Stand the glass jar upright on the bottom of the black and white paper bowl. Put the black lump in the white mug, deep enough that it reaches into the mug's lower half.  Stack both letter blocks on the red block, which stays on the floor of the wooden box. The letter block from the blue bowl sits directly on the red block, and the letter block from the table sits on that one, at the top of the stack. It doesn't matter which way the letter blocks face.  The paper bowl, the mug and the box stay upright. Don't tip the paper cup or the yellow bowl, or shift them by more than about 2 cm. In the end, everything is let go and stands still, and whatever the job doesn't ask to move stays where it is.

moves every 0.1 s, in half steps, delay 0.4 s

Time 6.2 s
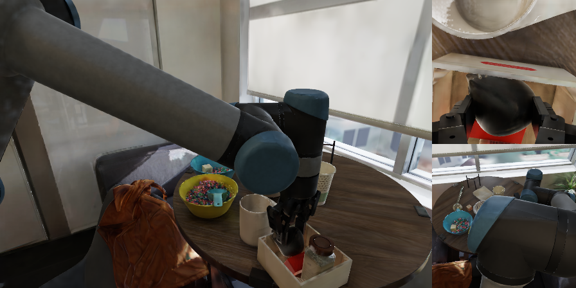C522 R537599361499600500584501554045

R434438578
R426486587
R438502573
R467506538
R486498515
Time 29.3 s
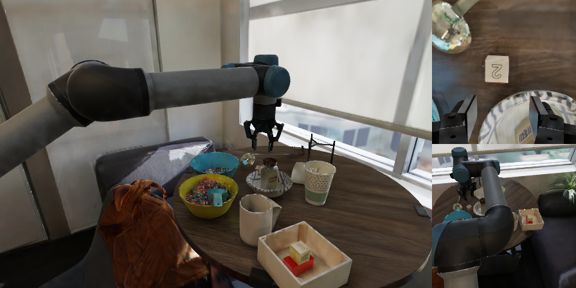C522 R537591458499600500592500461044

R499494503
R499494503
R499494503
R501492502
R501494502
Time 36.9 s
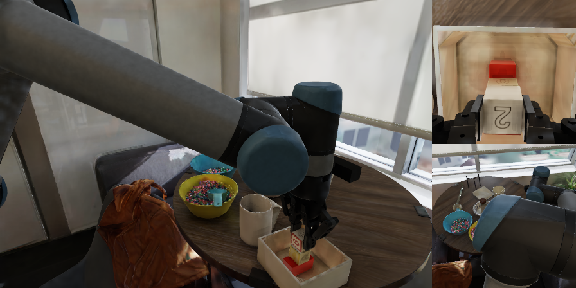C522 R541596354501600500543499410028

R498506501
hold
hold
R500502500501500502516
R500500500501500502516
R500486500501500502516
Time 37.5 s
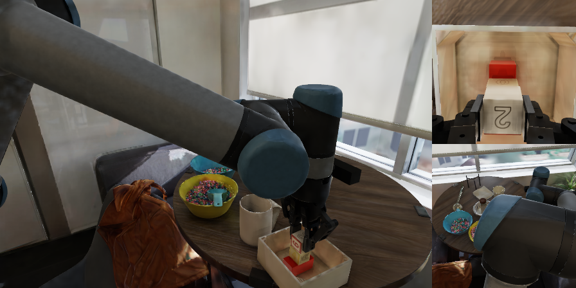C522 R540597354500600500543500410028

R500470500500500500511
R502430499499500498540
R504398500499500498540
R504392500499500498540
R505406501501500497530
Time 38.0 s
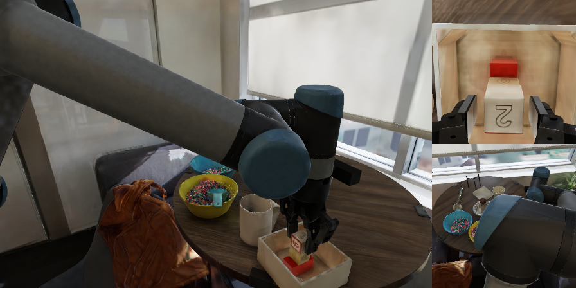C522 R540597354499600500543501410043

R504442500501500497518
R504466500501500497506
R504484500
R504484500
R504484500
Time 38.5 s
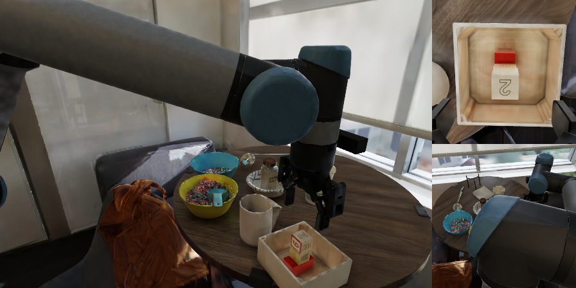C522 R540580354498600500543501410082

R503486498
R502490499
R502492499
R502494499
hold
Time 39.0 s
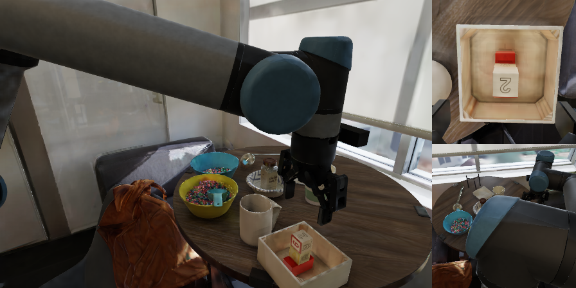C522 R540578354499600500543501410085

hold
hold
hold
hold
hold
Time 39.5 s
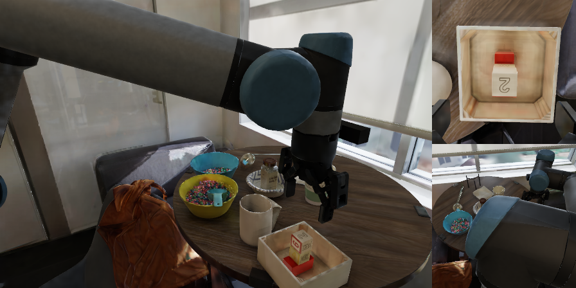C522 R540577354499600500543500410085

hold
hold
hold
hold
hold
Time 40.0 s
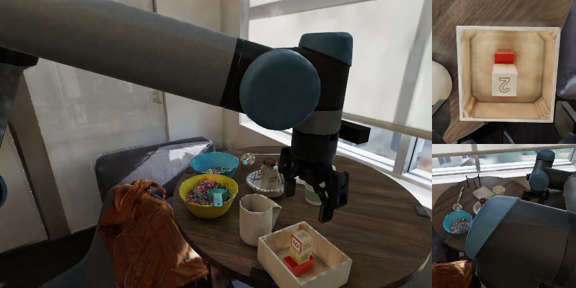C522 R540577354499600500543500410085

hold
hold
hold
hold
hold
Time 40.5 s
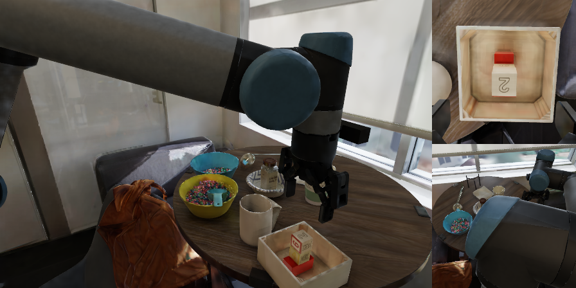C522 R540577354500600500543500410085

done
